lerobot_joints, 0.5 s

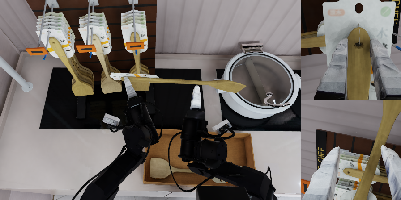R joints 65 129 -117 -64 -64 38, 378 34 442, 97 -13 23, 22 -8 -97, 49. L joints -34 92 -64 -63 54 -67, 407 246 435, 88 41 24, -23 -7 97, 25. Camera 72 161 1042, 42 2 -91, 3 -100 0
{"right_j1.pos": 65.3, "right_j2.pos": 128.6, "right_j3.pos": -117.2, "right_j4.pos": -64.3, "right_j5.pos": -63.9, "right_j6.pos": 38.5, "right_grip.pos": 49, "left_j1.pos": -34.0, "left_j2.pos": 92.4, "left_j3.pos": -64.2, "left_j4.pos": -62.7, "left_j5.pos": 54.2, "left_j6.pos": -66.9, "left_grip.pos": 24}

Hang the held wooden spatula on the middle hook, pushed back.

{"right_j1.pos": 55.1, "right_j2.pos": 111.4, "right_j3.pos": -107.5, "right_j4.pos": -24.6, "right_j5.pos": -28.3, "right_j6.pos": 22.6, "right_grip.pos": 90, "left_j1.pos": -19.6, "left_j2.pos": 88.8, "left_j3.pos": -56.4, "left_j4.pos": -68.7, "left_j5.pos": 56.8, "left_j6.pos": -54.0, "left_grip.pos": 0}
